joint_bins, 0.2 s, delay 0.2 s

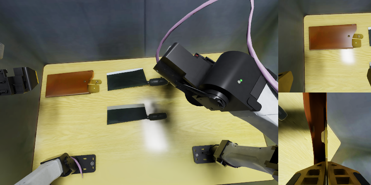R joints 49 90 101 -89 41 -8, 275 -162 289, 60 -31 -74, 56 -50 66, 2. L joints 14 78 98 -83 6 11, 277 359 299, 47 1 -89, 2 -100 0, 91. Camera 94 17 697, 28 -2 -96, -7 -100 0

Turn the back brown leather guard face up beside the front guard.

132 136 144 128 118 126 0 128 128 128 128 128 128 249
